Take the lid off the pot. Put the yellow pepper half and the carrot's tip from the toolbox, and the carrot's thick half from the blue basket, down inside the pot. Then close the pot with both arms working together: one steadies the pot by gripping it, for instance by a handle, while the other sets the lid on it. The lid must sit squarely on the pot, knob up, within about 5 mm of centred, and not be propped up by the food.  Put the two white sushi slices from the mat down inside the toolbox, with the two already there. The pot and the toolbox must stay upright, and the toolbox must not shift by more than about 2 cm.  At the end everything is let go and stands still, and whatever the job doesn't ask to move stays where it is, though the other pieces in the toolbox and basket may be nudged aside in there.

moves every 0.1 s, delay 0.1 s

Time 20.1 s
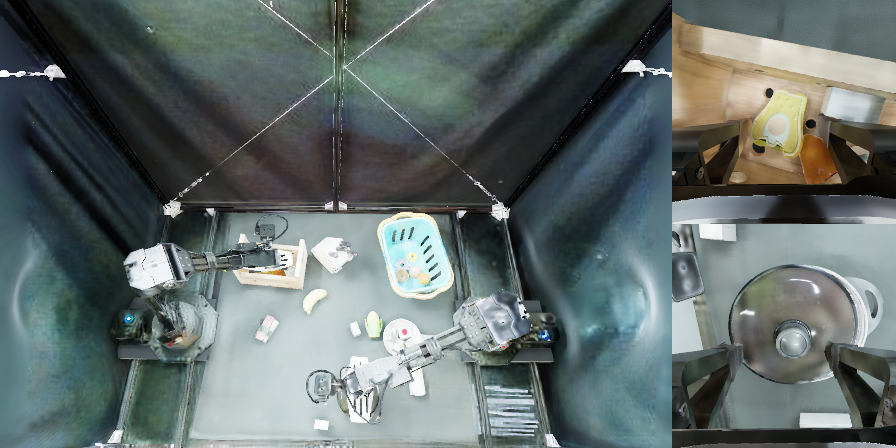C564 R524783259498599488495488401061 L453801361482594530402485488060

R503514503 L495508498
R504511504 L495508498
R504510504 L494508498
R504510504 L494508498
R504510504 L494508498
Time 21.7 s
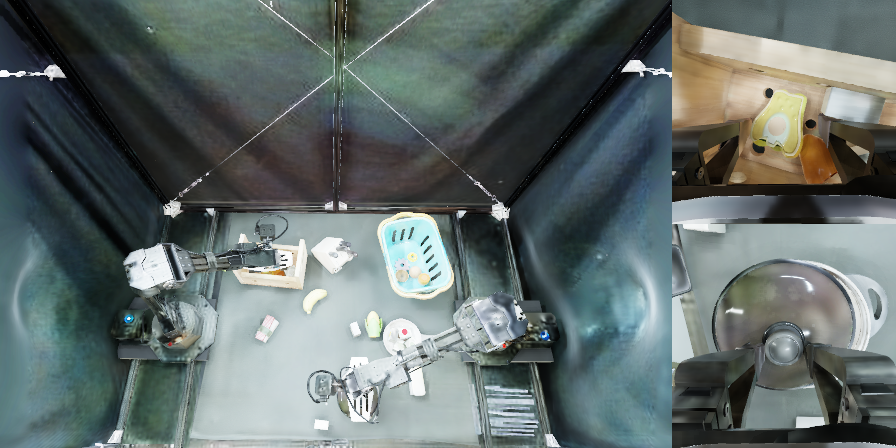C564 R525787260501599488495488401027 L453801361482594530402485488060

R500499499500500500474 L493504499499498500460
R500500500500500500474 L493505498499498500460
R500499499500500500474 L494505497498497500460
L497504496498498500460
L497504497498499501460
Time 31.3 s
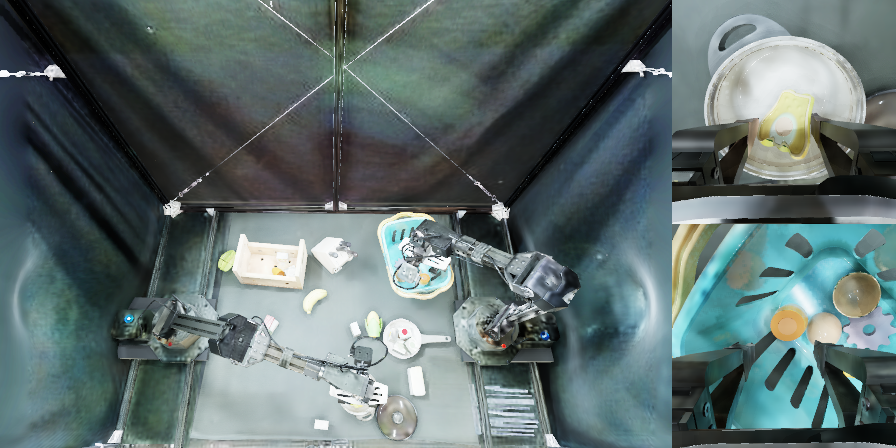C564 R580782347519596481577474442044 L525799259503600496401503514046

R504510499
R503507499
R503505499
R503503499
R503502499
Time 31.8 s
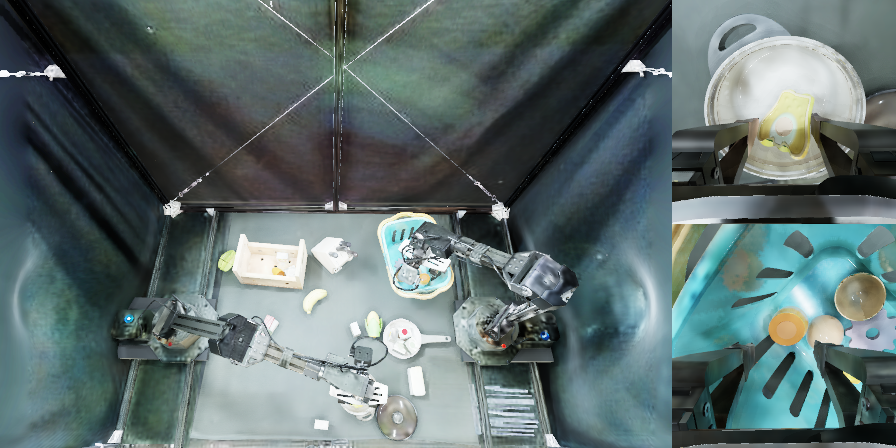C564 R580785347519596481577474442044 L525799259503600496401503514046

R502501500
R502501500
hold
hold
hold
hold
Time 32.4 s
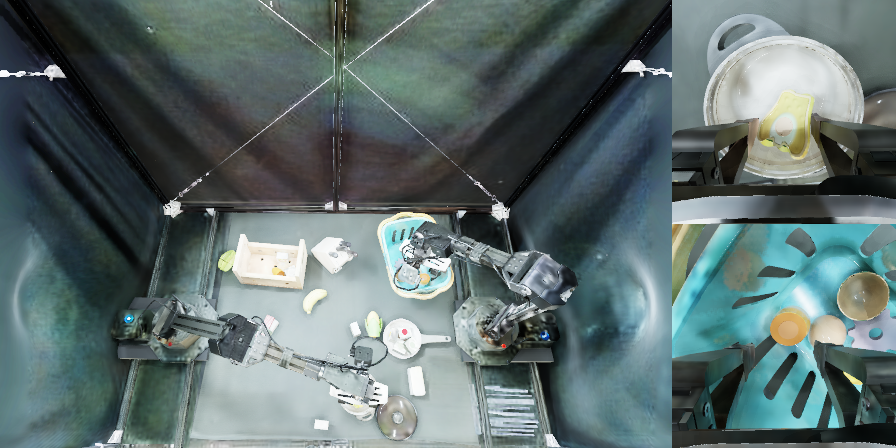C564 R581785347519596480577473442044 L525799259503600496401504514046

hold
L500500501500500500514
L499500500500500500511
L499486500500500500509
L498475501
L496465505
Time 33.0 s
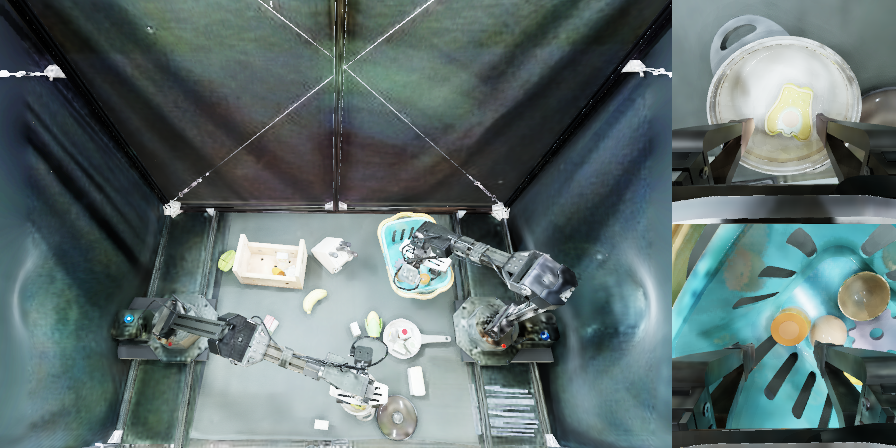C564 R581785347519596479577473442044 L525795259503600496401503514056

L493462510499502499500
L488466518498503499500
L484473526
L481482535499501501500
L480486538499501501500
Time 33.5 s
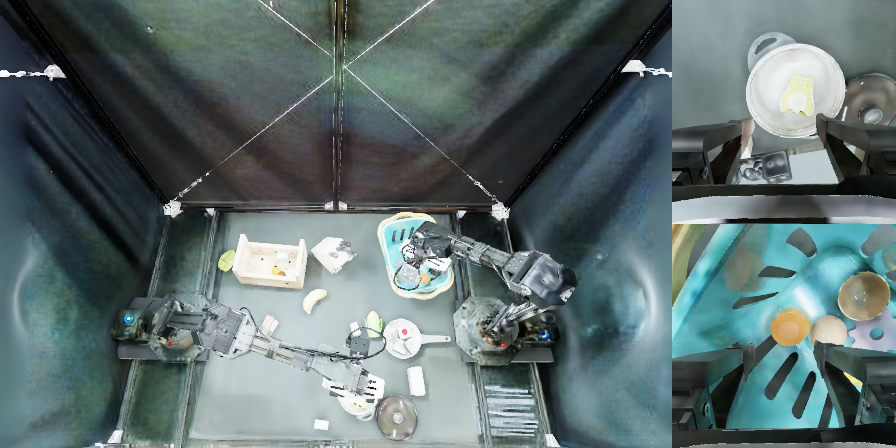C564 R581785347519596479577473442044 L519779265505600494402506520056

L478490538498501501500
L477491537498501501500
L476494538499501501500
L476496538499501501500
L476497537498501501500
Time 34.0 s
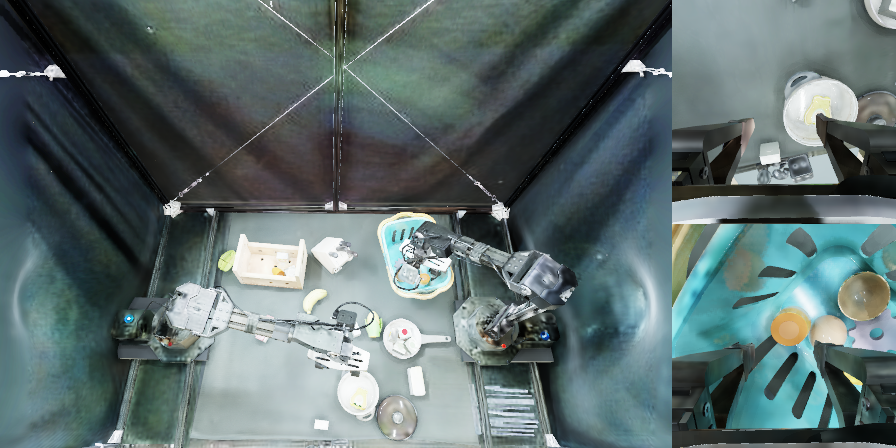C564 R581785347519596479577473442044 L511772278507599491403509523056

L476499538498501501500
L476500539499501501500
L475501538499501502500
L474502538498502502495
L475503538498502502495
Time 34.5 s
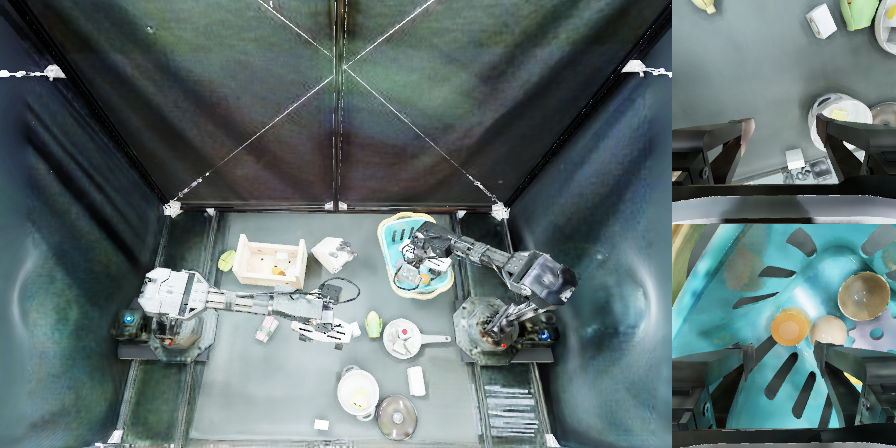C564 R581785347519596479577473442044 L502767293509599488404512527055

L476505538
L476506537498501502500
L475506538498501502500
L475506538498501502500
L475508538498501502500
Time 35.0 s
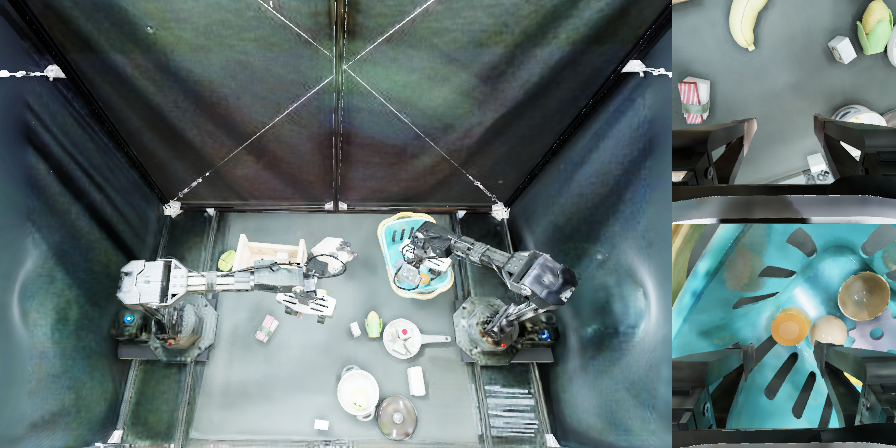C564 R581785347519596479577473442044 L492764309510598486406514531052

L475509537498501503500
L476510536497501503500
L475511537497501503500
L475512537497501503500
L475512537497501502500
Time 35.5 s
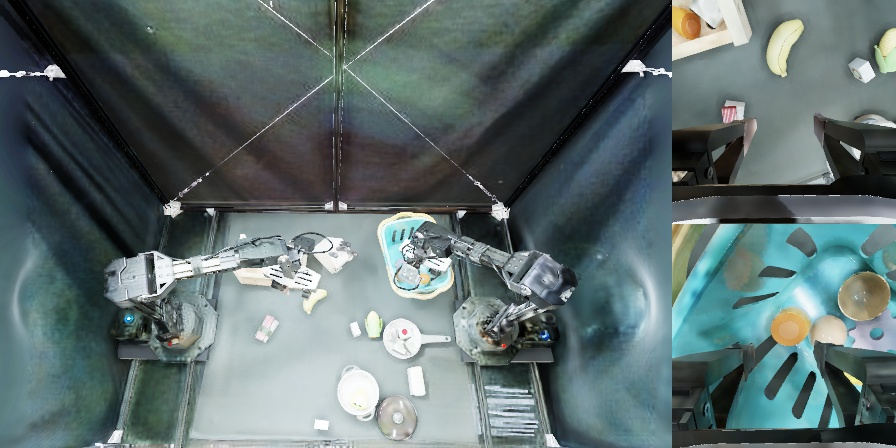C564 R581785347519596479577473442044 L482763325511598484408517535052

L475513536497501502500
L475514536496501502500
L475517536496501503500
L476518535496501503500
L477522534496500502495
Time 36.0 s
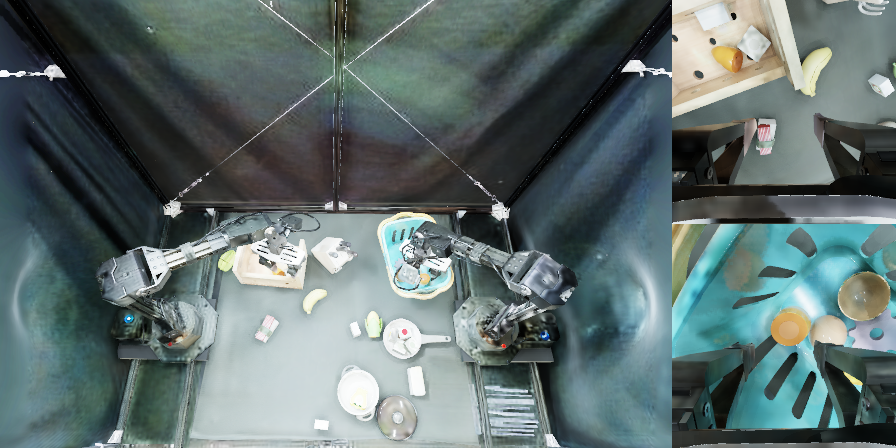C564 R581785347519596479577473442044 L473763342513598482410519539052

L477527533495501502495
L480536530495501503500
L482540526495501503500
L488533515495500503500
L492534507495500503500
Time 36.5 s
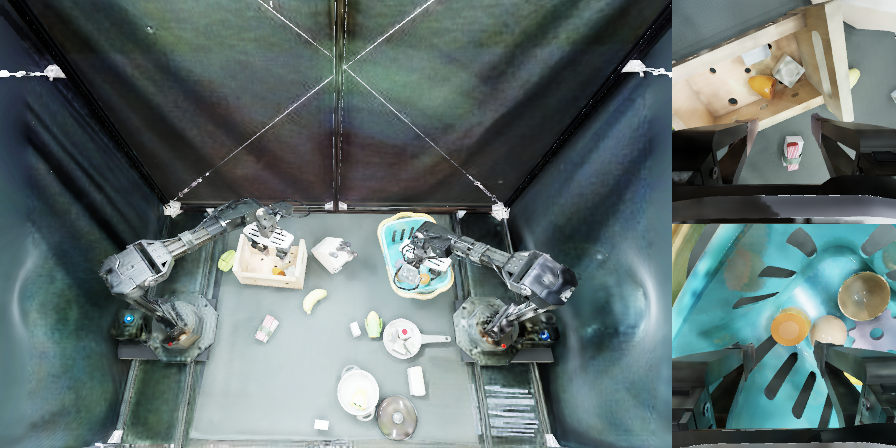C564 R581785347519596479577473442044 L465770355514597480412521542047

L495537504495500503500
L495538503495500503500
L495532502496500503500
L495529499496499503500
L496527498496499503500
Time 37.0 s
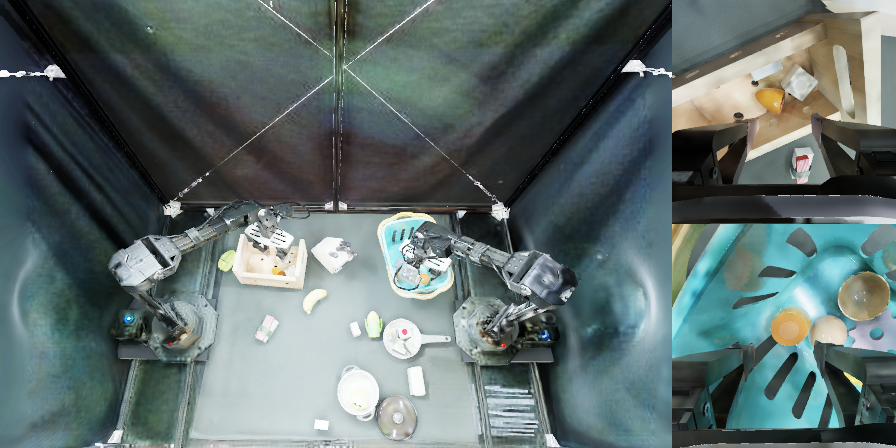C564 R581785347519596479577473442044 L464779358514597479413522544047

L496526497496499503500
L496525497496499503500
L496524497496499503500
L496523496496499503500
L496523496496499503500
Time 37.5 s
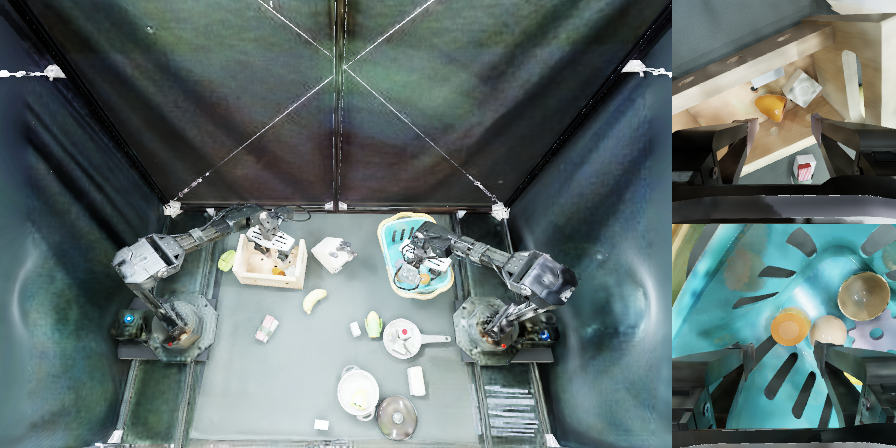C564 R581785347519596479577473442044 L465783358514597479413522544047

L496522496496499503500
L495519496496500504500
L495516496496500504500
L494515495496500504500
L495514496496499503500
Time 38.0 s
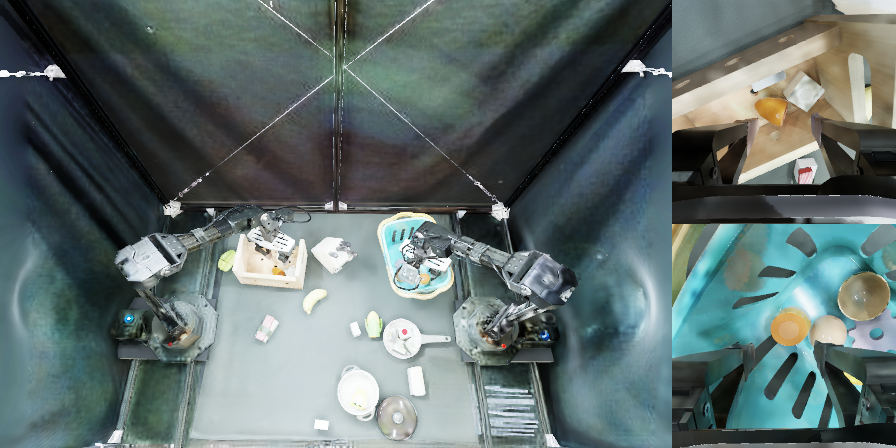C564 R581785347519596479577473442044 L465785358514597479413523543047

L495514497496499503500
L496511497497500502500
L497507499
L498503500
hold
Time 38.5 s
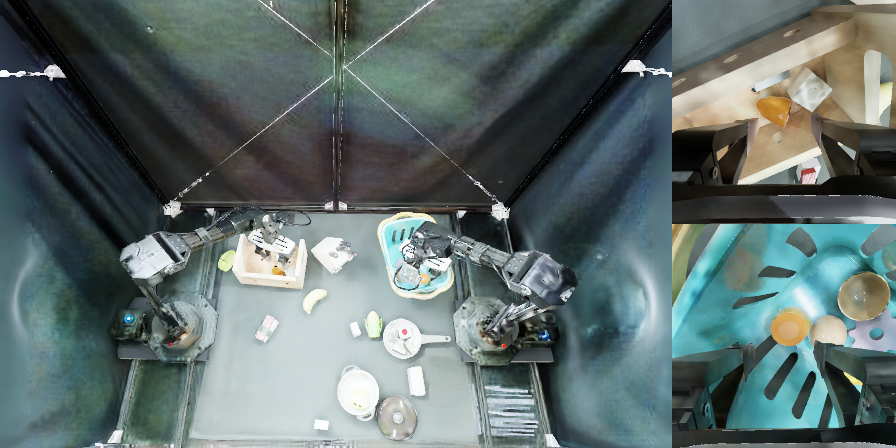C564 R581785347519596479577473442044 L464789357512596476412522543047

hold
hold
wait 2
R501510500 L496508494
R502517499 L492514488
R502518499 L492513488
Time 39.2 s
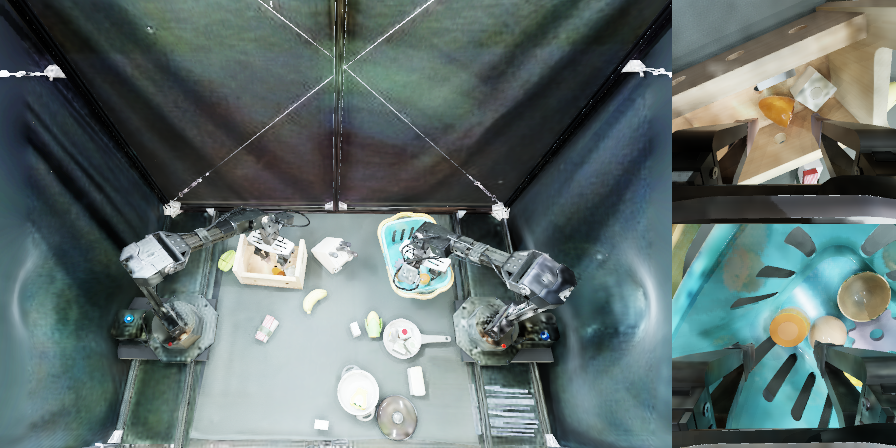C564 R581787347519596479577473442044 L463791356512596475412522542047

R503516498 L496511492
R502514498 L501509496
R503512498 L503509498
R502509498 L502508496
R502508498 L502508496
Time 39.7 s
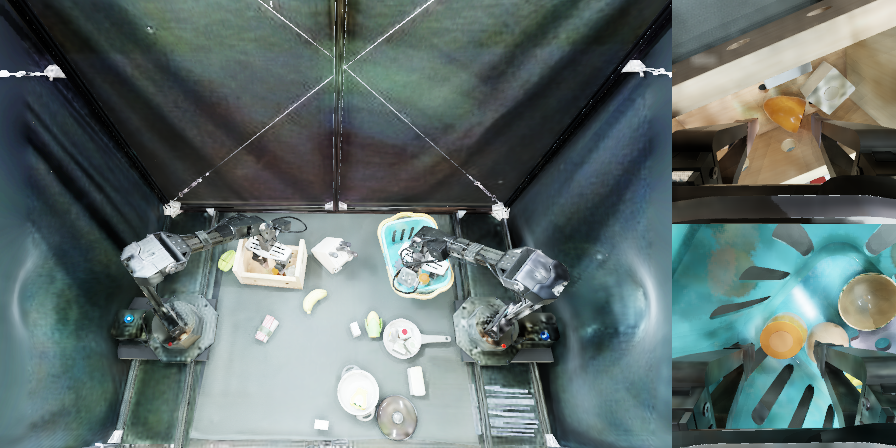C564 R581793347518596480577473442044 L461797354512596476412522541047

R502508498 L503508496
R502508497 L503509496
R502508498 L503508496
R502507498 L502507495
R501504498 L502504496
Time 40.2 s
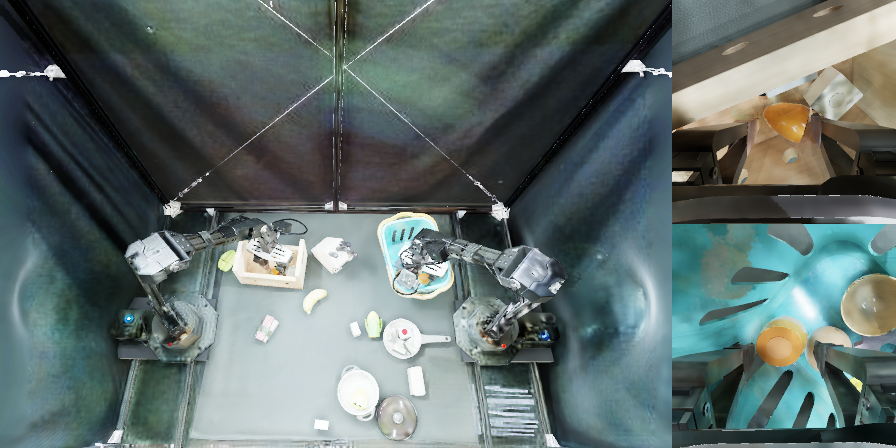C564 R582796347518596480577473442044 L461800354512596476411522541047

R501503498 L502501496
R501501498 L502500497
R501501498 L502500496
R502501498 L502500497
R501501498 L502500497
hold
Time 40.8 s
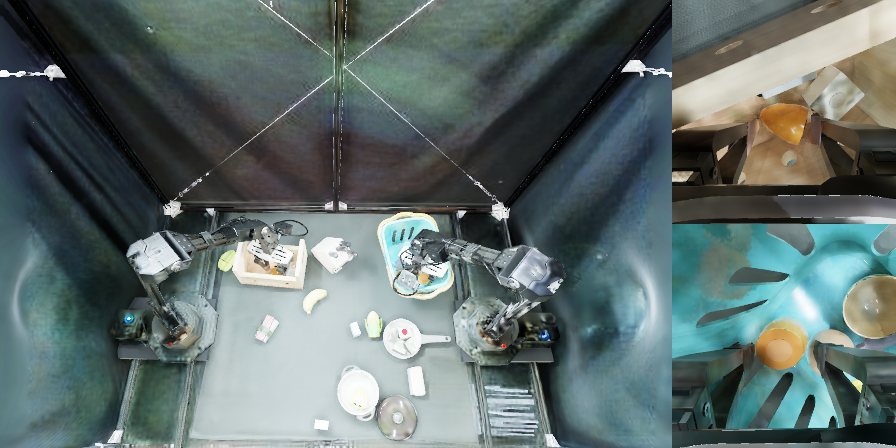C564 R582797346519596479577473442044 L462800353512596476412522542047

hold
hold
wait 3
R500500500500500500460 L500500500500499500460
R500500500500500500460 L500500500500499500460
R500500500500500500465 L499500500500500500462
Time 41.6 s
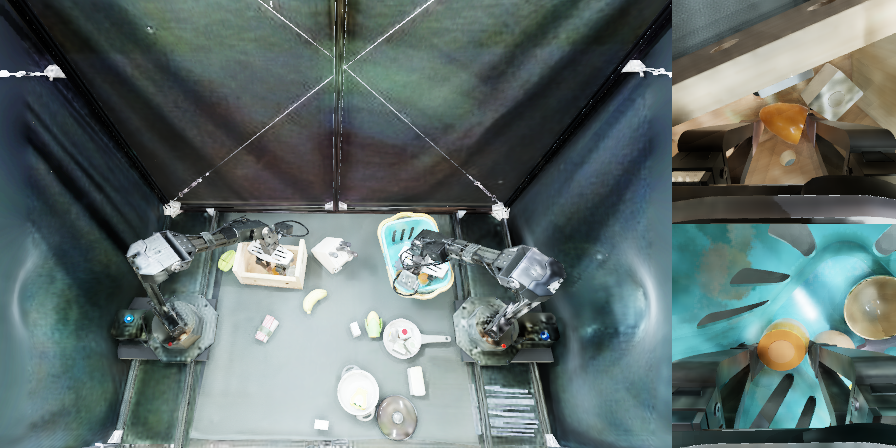C564 R582797346519596479577473442035 L462801353512596476412522542038

R500500500500500500465 L499500500500500500463
R500500500500500500465 L499500500500500500464
L499500500500500500464
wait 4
R499487501 L500488504
R498475502 L502476507
R495463505 L505464512
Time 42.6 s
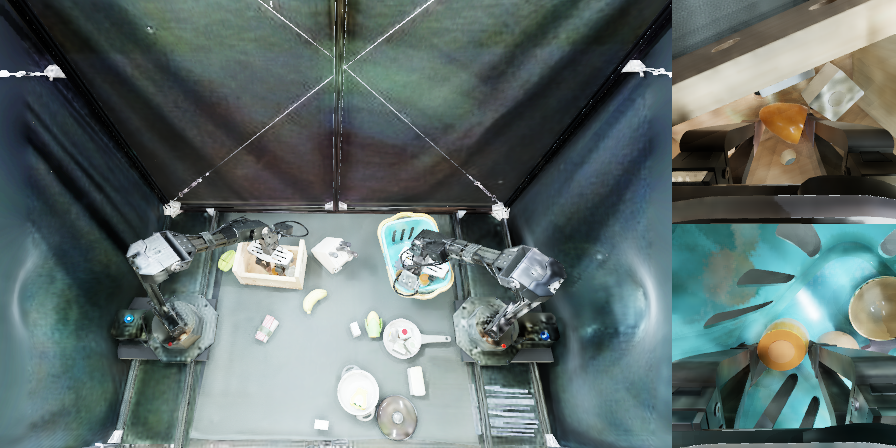C564 R583795346520595478577471443035 L461800353511596474412521542036

R493457507 L507457517
R492454507503504502490 L507454516503497499490
R492454505504508502490 L506453514504495500490
R490454502504510502490 L507456501504495500490
R487455499503511503490 L507460488504495500490
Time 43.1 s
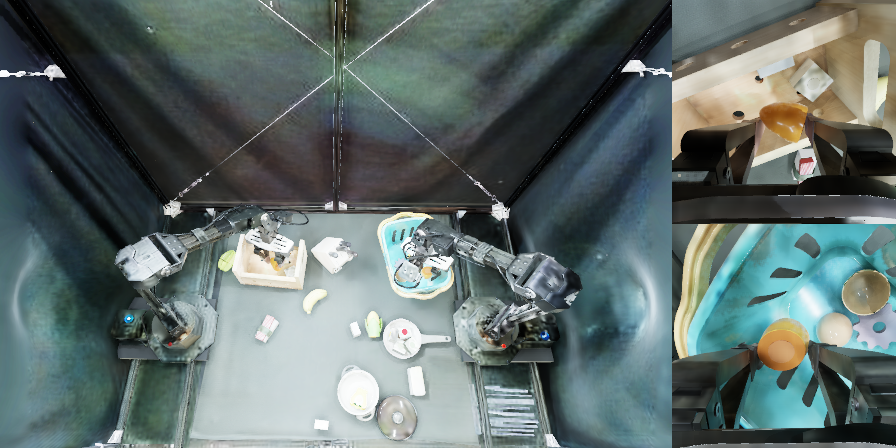C564 R581779346519596478573471439035 L462784356510596475410519539036

R483458493502511503490 L508469475505496500490
R480460487503510503490 L508476468505497500490
R476465481503509503490 L509484464504497501490
R473469477503509503490 L510490462503496501490
R472476473502509502490 L515496464503496501490
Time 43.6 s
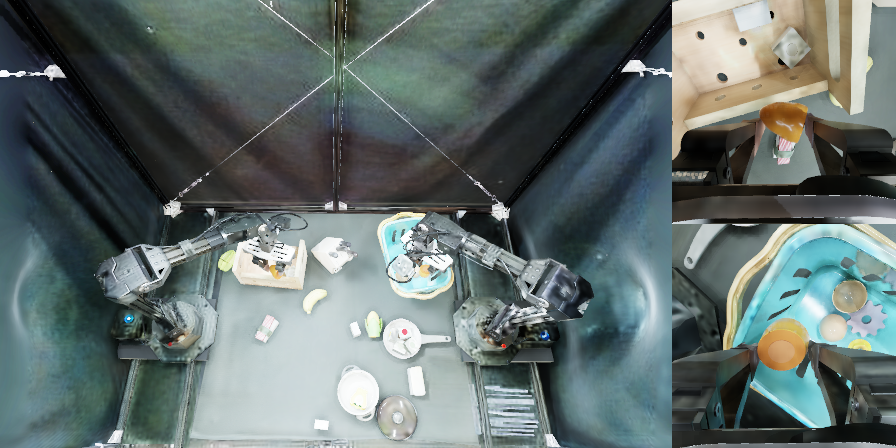C564 R575764341514596478562474426035 L465774343509598480407515533036

R471480471502509503490 L521499466503496501490
R471484469502510503490 L527503471504496501490
R471487468502510504490 L531506475504496501490
R471490467502509504490 L535507478503496501490
R470492467502509504490 L537506479503496500490
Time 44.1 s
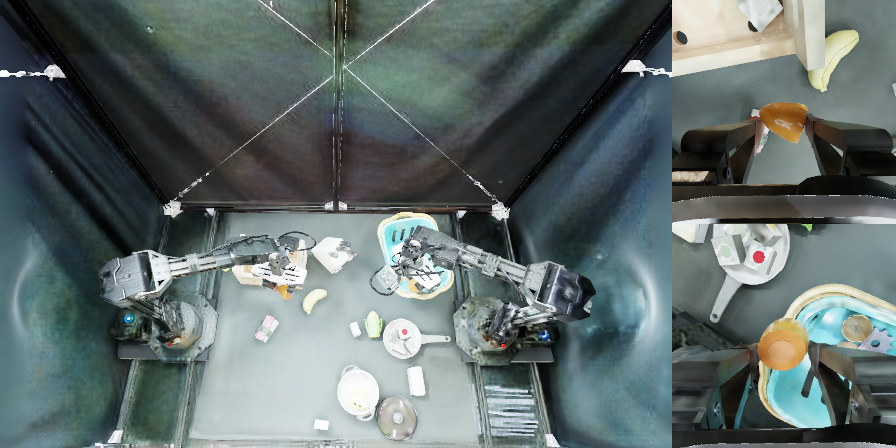C564 R564759328511597478548475416035 L473776329506598484404510525036

R470493467501509504490 L534504477503496500490
R470495467501510504490 L531501476503497499490
R470498467501510504490 L522499485
R470500466500510504490 L514497495
R470501466500509503490 L509496501
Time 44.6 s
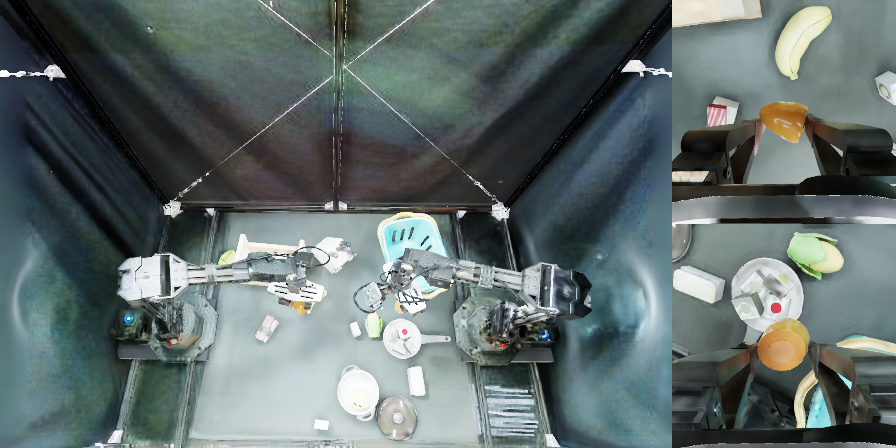C564 R554759313506597478534477409035 L483778319504599486403507522036

R470502466500509503490 L507497503
R471503465500510503490 L507496503
R471505466500510504490 L506496503
R471506466500510504490 L504497502
R471506465500510504490 L503498501
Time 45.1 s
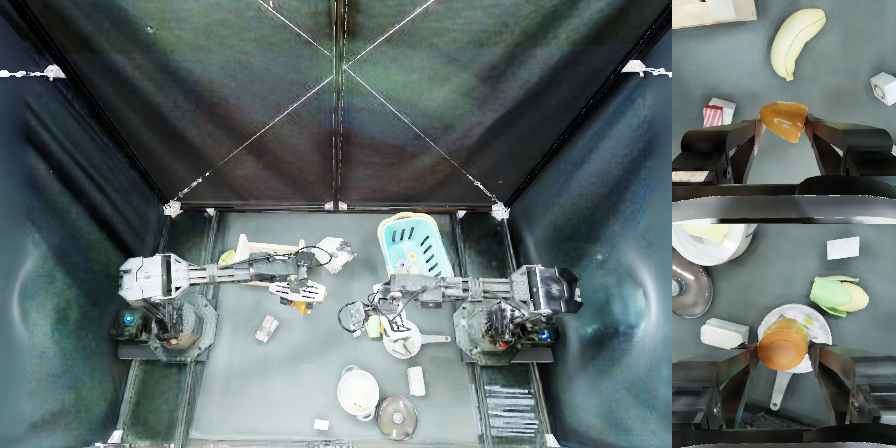C564 R544763299501598478519478404035 L485778319505599487403508521036

R472507465499510504490 L502499501
R471508465499510504490
R472509466499510504490
R472510467499510504490
R473511466499510504490
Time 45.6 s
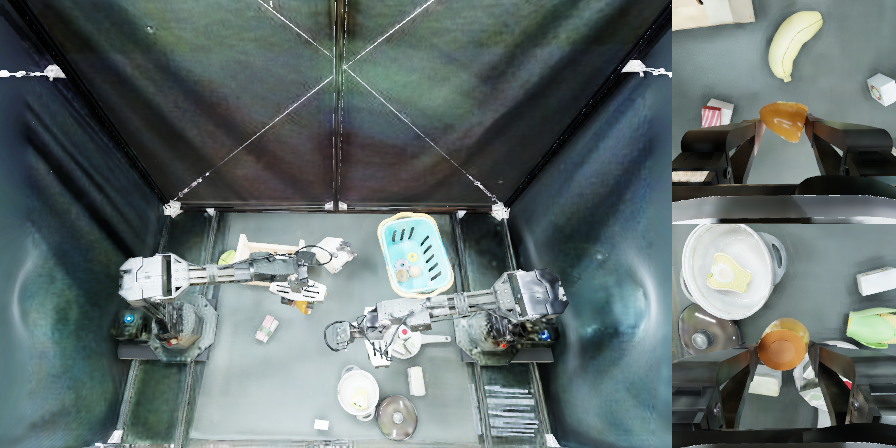C564 R534770285497597478503478403035 L485777319506599487403509521035

R473511466499509504490
R473512467498509504490
R473513468498510504490
R474515470498510504490
R476518470498510504490
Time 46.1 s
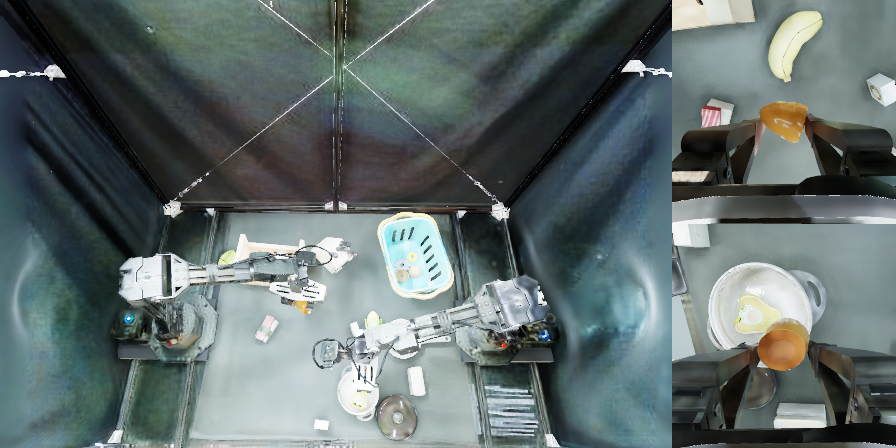C564 R525779272493597477488477404035 L485777319506599487403509521035

R479520475498509505490
R481522480499509505490
R486521487499506504490
R491520492499502503490
R494516495
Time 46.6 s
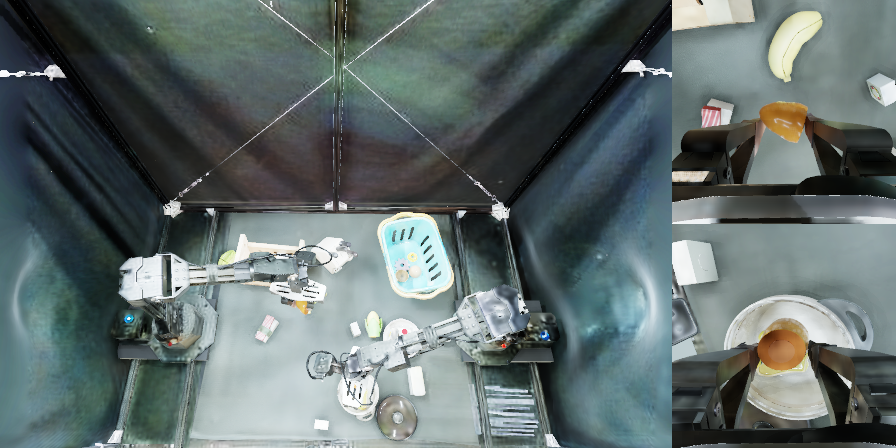C564 R519791264488597477476475406035 L485777319506599487403509521035

R495513496
R496506495
R496500496
R496496496
R497495497
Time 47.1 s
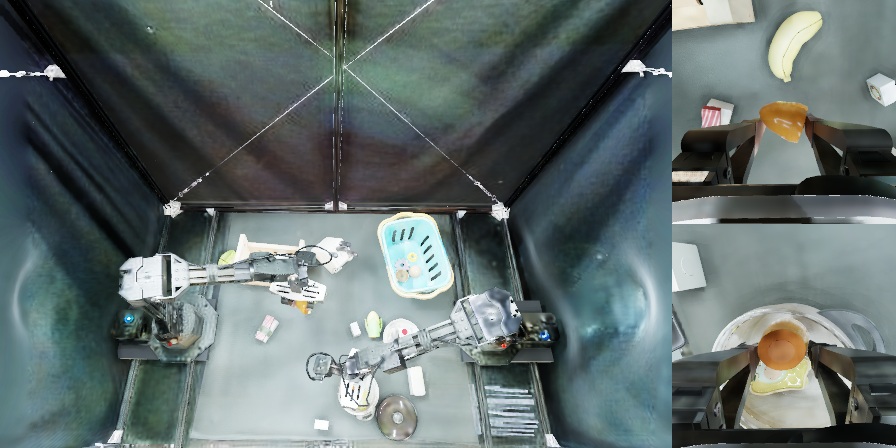C564 R519796264487597477476475406035 L485777319506599487403509521035

R497495497
R497495497
R497496497
R498496499
R498495499500500501514
R498496499500500501511
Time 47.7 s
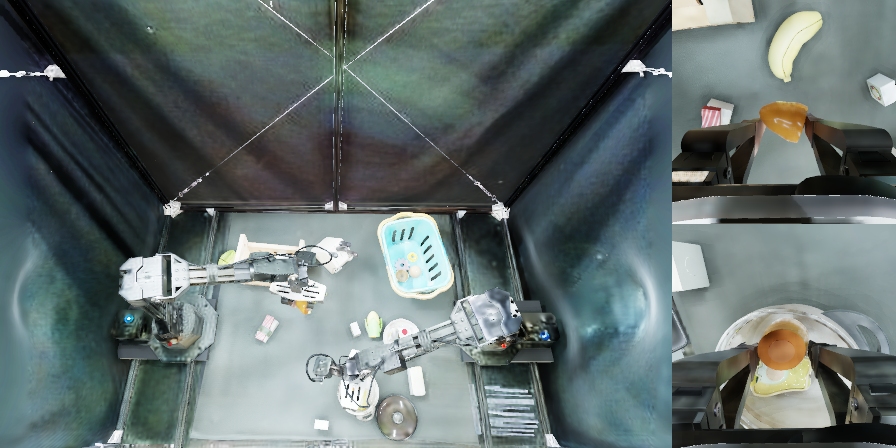C564 R519796263487596477476474406035 L485777319506599487403509521035

R499483500500500501508
R499470503
R503464502502493502500
R507466499505485503500
R513471495507480503500
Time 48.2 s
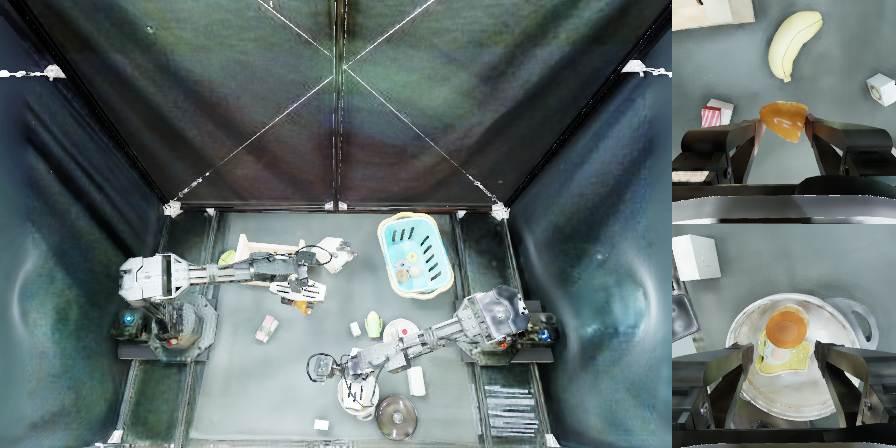C564 R521787263488597479484477404045 L485777319506599487403509521035

R517474490507478503500
R520478487506478503500
R521480487506478503500
R523484488507478502500
R526488488507479501500
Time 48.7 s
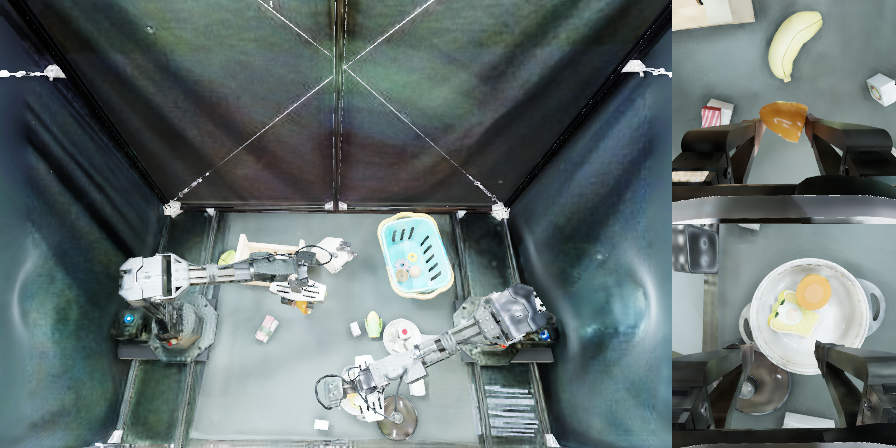C564 R528779258490598484516486402045 L485777319506599487403509521035

R528493488507479500500
R528495488507478499500
R529498487506478499500
R529500487506478499500
R528503487506478498500
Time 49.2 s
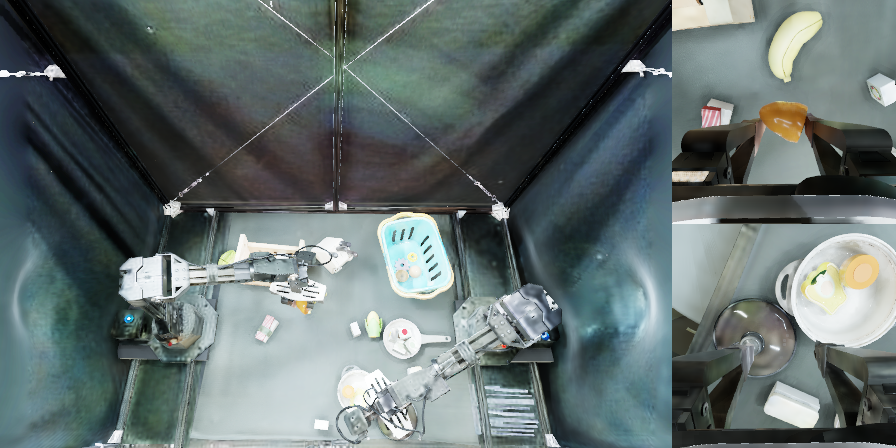C564 R540776251494599491549495413045 L485777319506599487403509521035

R528505487507478498500
R525510490506480498500
R521512491505483498500
R517512494504486498500
R510514498503491498500
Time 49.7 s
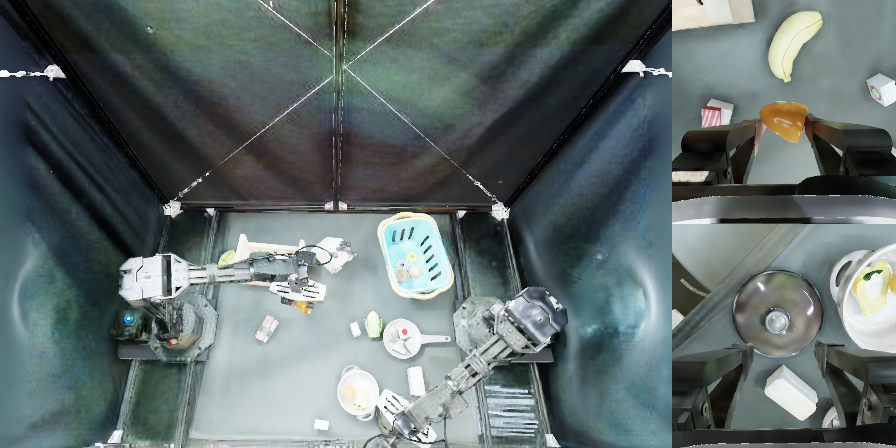C564 R550778245498600497574499433045 L485777319506599487403509521035

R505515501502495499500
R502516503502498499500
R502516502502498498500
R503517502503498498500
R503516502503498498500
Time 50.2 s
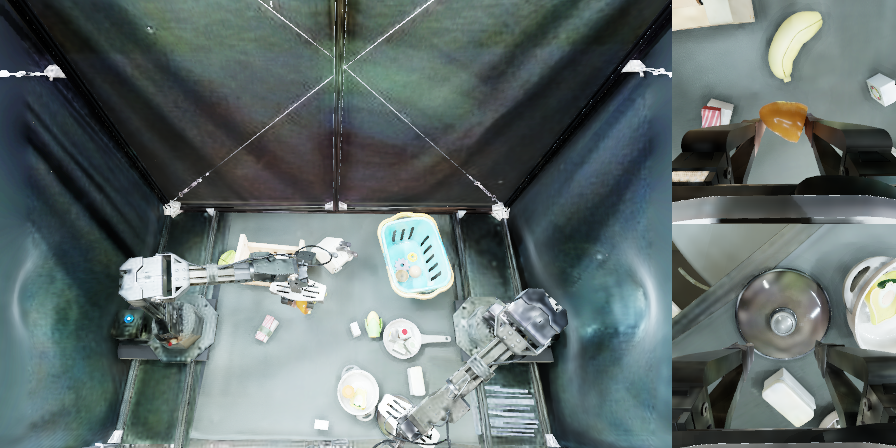C564 R552781245498600498579500439045 L485777319506599487403509521035

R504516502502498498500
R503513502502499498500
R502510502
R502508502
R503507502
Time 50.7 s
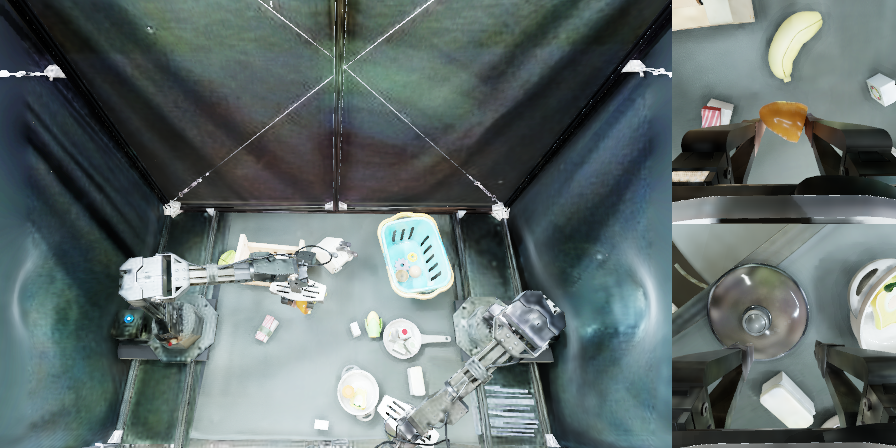C564 R552784244498600498580501440045 L485777319506599487403509521035

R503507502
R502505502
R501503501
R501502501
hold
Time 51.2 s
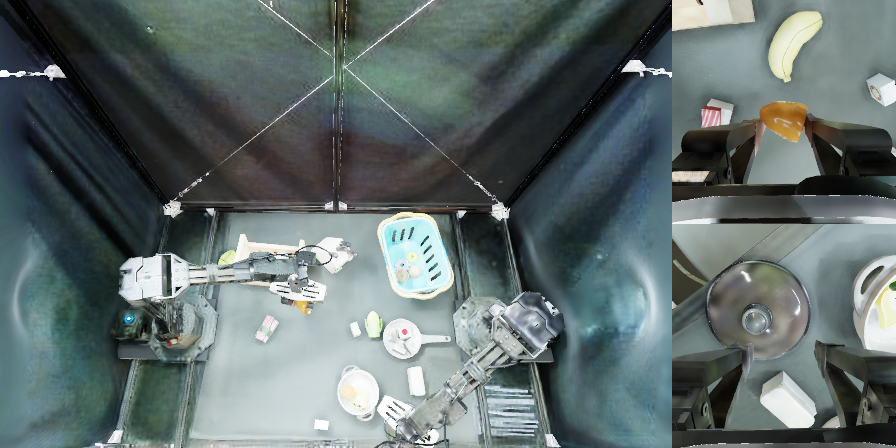C564 R552785245499600500580501440045 L485777319506599487403509521035

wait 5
R501502498500491500500 L507500491
R503504497500483500500 L514500481
R505505495500478500500 L521499472502501500490
R505505495500477500500 L523498465503502500490
R505506495500477500500 L524497464504502499490
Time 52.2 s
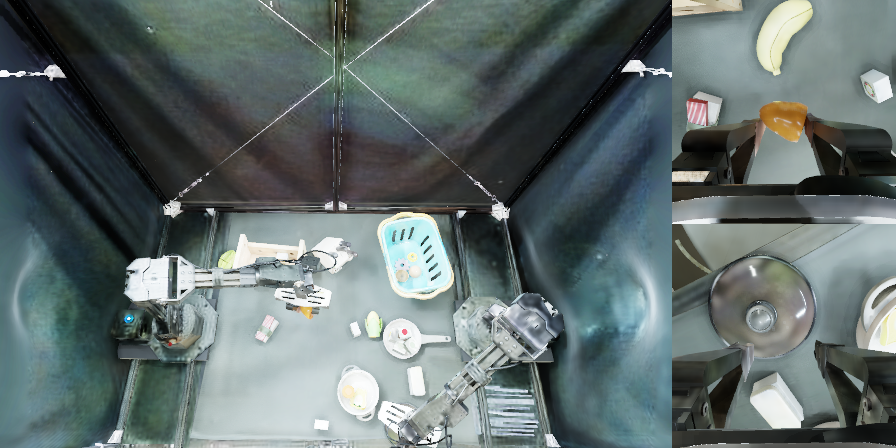C564 R554787244499600500591500458045 L490778314505599488402508520035

R505506495500478500500 L524497466504501498490
R505507495500478500500 L525497467504501498490
R505506495500477500500 L525496466504501498490
R505506494500477500500 L525496466505502499490
R505506495500478500500 L525495466505502498490
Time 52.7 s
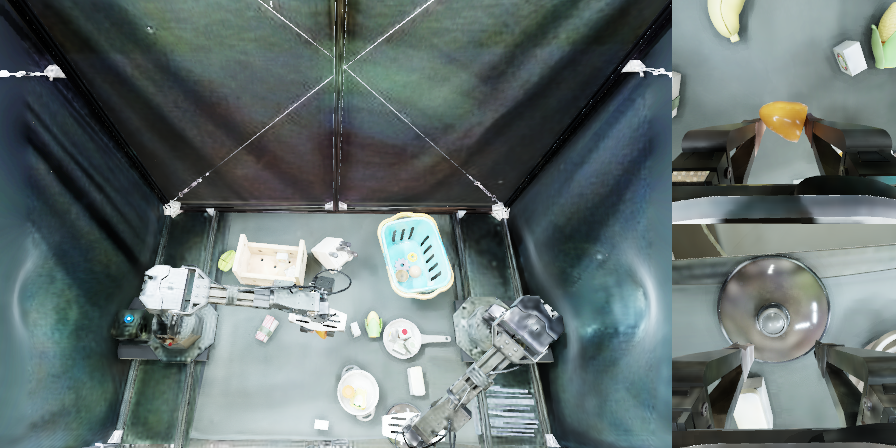C564 R556789241500600500600500493045 L500778300506600494402507520035

R506509495500477500500 L525496467505501498490
R505511495500477500500 L525496467505501498490
R503516496500486500500 L526498467504501498490
R502520498500494500500 L525499467504501498490
R501522500 L526499468504501498490
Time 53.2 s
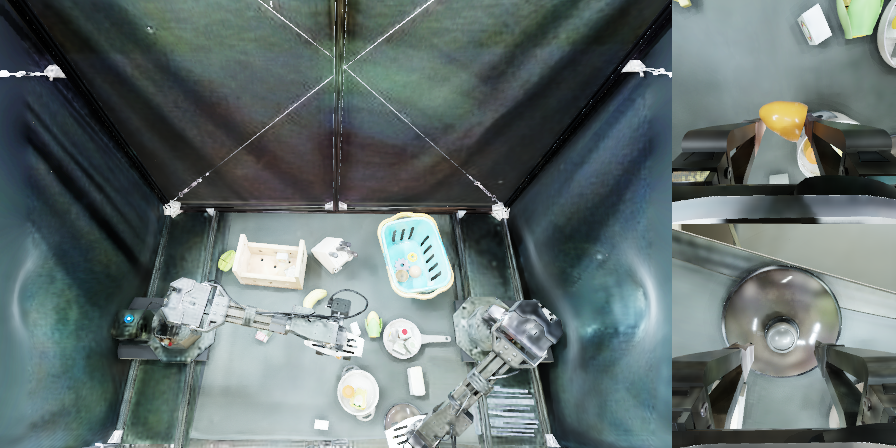C564 R558794239500600500598500522045 L511779287507600501402507521035

R500520500 L526500468505501498490
R501512500 L525502468505501498490
R500506501 L525503468504501498490
L523508470504501498490
L522512472504501497490
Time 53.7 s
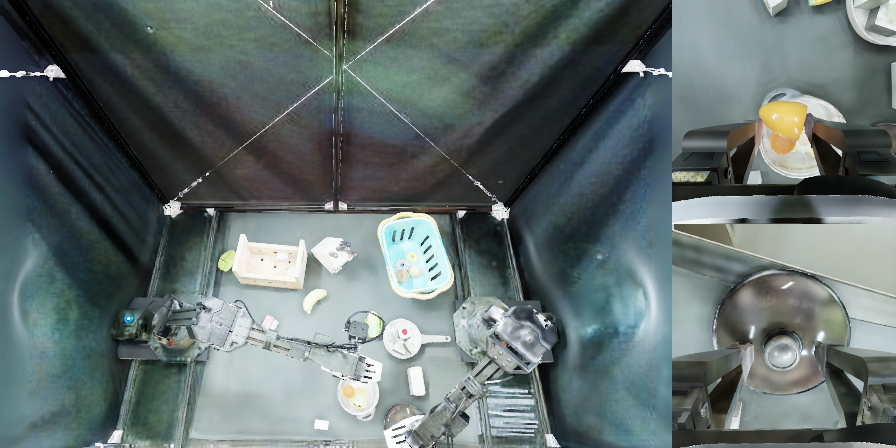C564 R558800239500600500597501523045 L522783274508599508402506521035

L516517480504501497490
L511520487504501497490
L506519493502500498490
L505515496
L502511497
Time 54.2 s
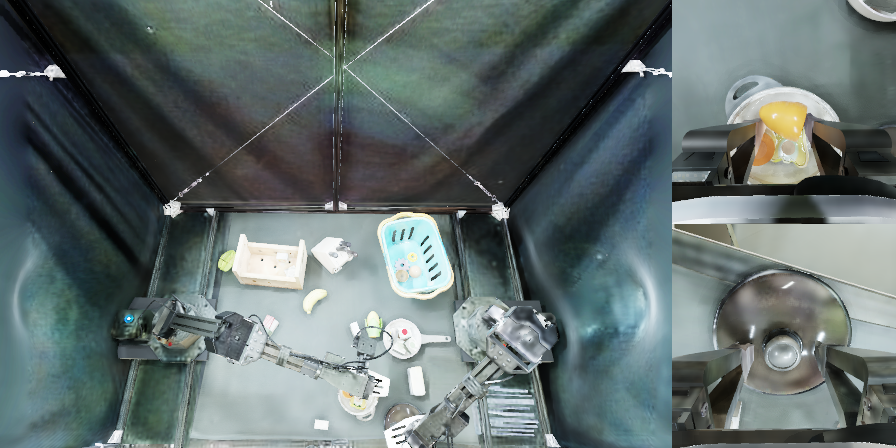C564 R558800239500600500597500523045 L527794269509599513403506521035

L500510499
R500500500500500500460 L499505499
R500500500500500500460
R500500500500500500470 L499497499
R500500500500500500474 L499496499
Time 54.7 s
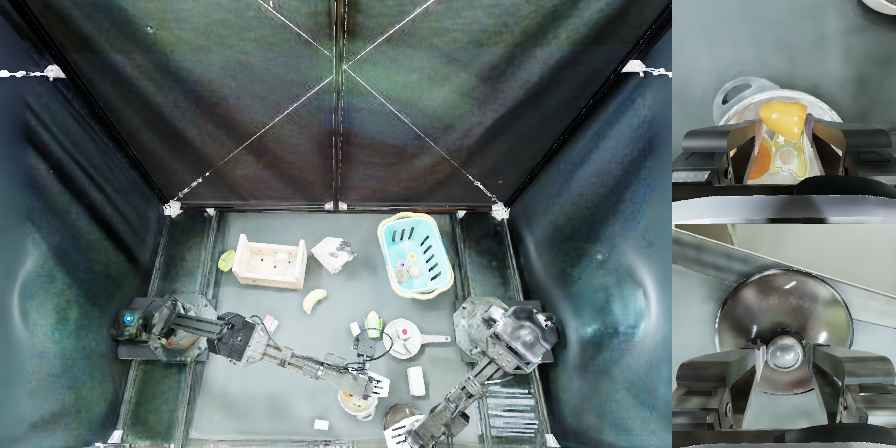C564 R558800239500600500597500523027 L528798269509599512403506522035

R500500500500500500474 L499495498
R500500500500500500474 L500494498
L499496498
L499496498
L500494497
L501493498
L501494499
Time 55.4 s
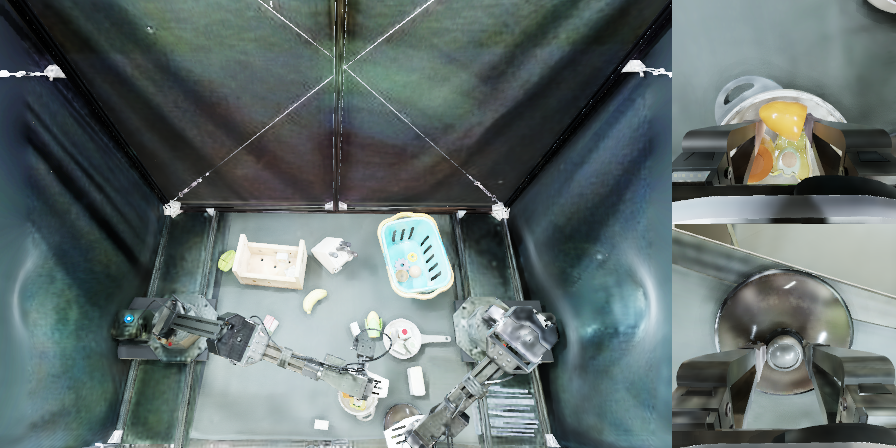C564 R558800239500600500597500523027 L527799269509599513403506522035

L501497500
L501498501500500499514
L501498501500500499511
L500486499500500500508
L500475498
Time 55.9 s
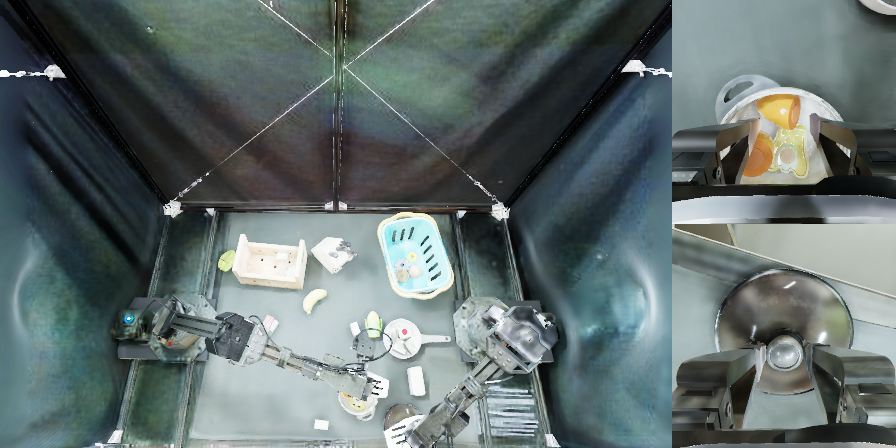C564 R558800239500600500597500523027 L527797269510599513403507522045

L501467498493496498500
L501466497487492496500
L499470504483488496505
L496477514482486498505
L494488523481485499506
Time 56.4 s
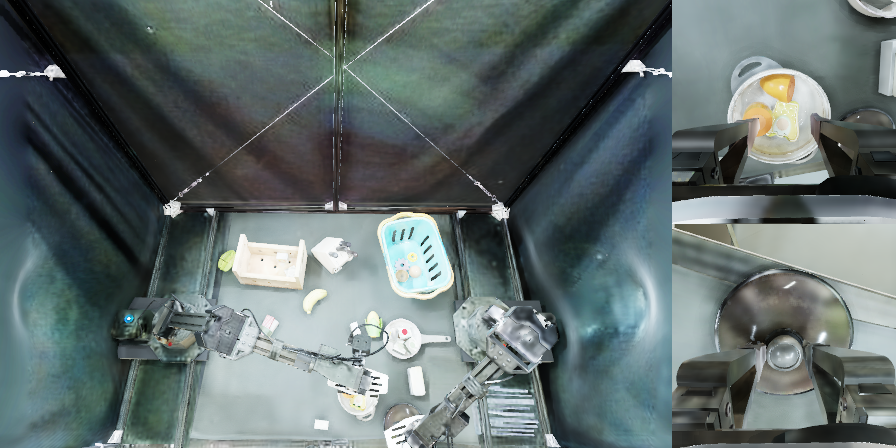C564 R558800239500600500597500523027 L526784267512599500401512512047

L492494527481485499500
L490505526481485500505
L489512524481486501500
L490518520480487502500
L491522519480487502500
